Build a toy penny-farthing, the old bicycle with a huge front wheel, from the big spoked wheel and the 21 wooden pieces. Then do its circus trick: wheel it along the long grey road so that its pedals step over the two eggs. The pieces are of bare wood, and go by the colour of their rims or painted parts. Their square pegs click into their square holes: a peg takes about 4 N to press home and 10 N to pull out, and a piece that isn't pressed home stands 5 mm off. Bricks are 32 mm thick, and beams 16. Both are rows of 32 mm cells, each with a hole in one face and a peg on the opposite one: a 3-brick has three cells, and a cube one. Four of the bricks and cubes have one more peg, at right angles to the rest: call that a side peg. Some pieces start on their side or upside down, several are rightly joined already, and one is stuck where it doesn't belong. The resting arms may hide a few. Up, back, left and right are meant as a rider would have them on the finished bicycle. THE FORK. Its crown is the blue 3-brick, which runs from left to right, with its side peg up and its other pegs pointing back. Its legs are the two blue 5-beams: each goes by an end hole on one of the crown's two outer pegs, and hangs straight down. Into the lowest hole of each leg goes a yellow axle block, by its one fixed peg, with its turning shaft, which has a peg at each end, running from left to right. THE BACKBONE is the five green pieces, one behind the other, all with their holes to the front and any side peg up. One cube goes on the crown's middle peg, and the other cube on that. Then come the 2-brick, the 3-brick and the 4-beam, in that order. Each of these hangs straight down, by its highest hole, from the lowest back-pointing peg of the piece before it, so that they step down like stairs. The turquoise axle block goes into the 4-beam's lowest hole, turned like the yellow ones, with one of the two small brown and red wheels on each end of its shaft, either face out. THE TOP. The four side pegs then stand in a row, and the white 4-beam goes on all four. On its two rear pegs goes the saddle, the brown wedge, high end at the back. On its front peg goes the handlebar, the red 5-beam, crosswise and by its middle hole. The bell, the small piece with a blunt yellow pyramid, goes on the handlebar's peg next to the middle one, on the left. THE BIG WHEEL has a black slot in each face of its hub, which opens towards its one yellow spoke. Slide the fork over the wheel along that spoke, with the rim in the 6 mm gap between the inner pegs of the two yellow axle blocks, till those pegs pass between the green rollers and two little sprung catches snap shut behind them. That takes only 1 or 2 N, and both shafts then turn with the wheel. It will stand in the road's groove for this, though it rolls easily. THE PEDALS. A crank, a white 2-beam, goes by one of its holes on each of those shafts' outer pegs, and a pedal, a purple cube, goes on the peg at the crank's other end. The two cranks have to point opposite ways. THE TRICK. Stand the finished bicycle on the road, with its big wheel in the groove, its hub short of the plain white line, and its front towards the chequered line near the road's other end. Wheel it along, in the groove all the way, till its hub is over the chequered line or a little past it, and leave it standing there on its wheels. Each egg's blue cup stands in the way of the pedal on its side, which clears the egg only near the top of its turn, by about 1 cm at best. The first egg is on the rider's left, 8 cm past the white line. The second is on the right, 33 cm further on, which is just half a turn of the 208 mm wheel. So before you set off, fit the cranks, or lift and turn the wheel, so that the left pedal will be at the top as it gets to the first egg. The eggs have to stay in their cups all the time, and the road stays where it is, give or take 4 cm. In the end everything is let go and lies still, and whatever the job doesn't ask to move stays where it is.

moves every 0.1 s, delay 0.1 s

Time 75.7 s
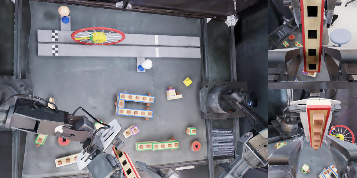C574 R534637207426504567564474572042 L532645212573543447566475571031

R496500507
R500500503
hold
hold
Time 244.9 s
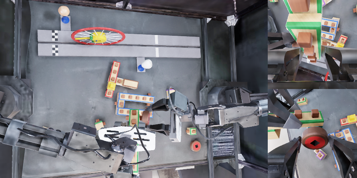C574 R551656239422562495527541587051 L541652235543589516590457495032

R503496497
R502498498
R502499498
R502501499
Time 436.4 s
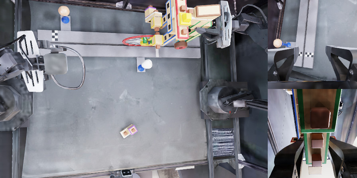C574 R588636317400504495505500400031 L482658286550581531487472595049

R501496504
R500497502
R500497501
R500497501
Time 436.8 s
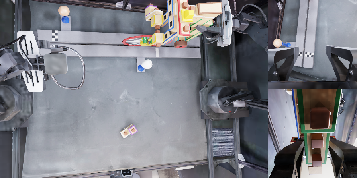C574 R589635318400502495505499400031 L482658286550581531487472595049

hold
hold
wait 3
R500503494503500498490
R501506488506500497490
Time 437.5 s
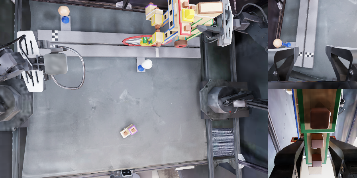C574 R589635318400502495505500400031 L482658286550581531487472595049

R501508484507500495490
R501509481507499495490
R500507486504499496490
R500504491
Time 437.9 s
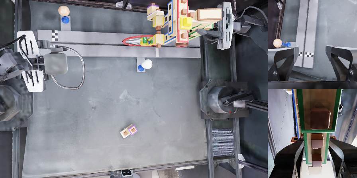C574 R590636316400505496504507400031 L482658286550581531487472595049

R499503493
R499504494
R499504494
R499504494
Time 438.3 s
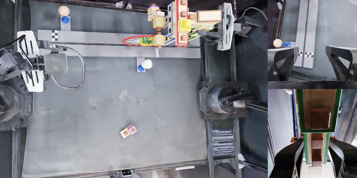C574 R590636315400507496504509401031 L482658286550581531487472595049

R499502495
R499501496
R499501498
hold
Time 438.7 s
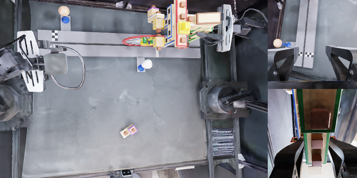C574 R590637313400508496505509401031 L482658286550581531487472595049

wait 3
R500501500
R500502500
R500504500499500501490
R500505500
R500503500
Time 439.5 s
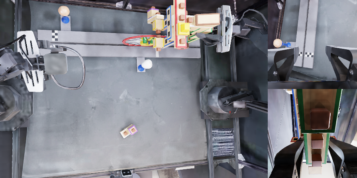C574 R590638313400508496505509401031 L482658286550581531487472595049

R500502501
hold
hold
R500501501
hold
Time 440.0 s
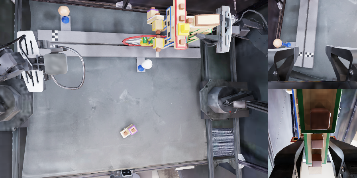C574 R590638313400507495505509401031 L482658286550581531487472595049

hold
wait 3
R500502502
R500503503
R500502502
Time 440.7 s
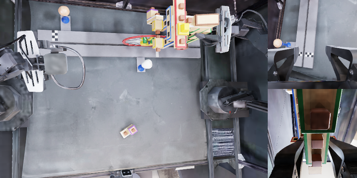C574 R590639313400507495505508400031 L482658286550581531487472595049

hold
R501502501
R501504501
R501506502
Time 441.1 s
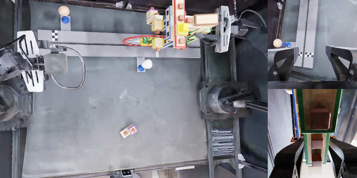C574 R590639313400507495505508400031 L482658286550581531487472595049

R501506502
R501506502
R500506501
R501504501
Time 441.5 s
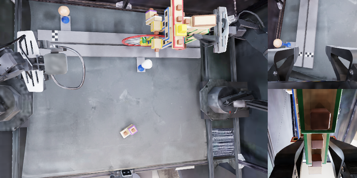C574 R590642313400507495505508400031 L482658286550581531487472595049

hold
hold
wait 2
R499507503499500500490
R498514505498500500490
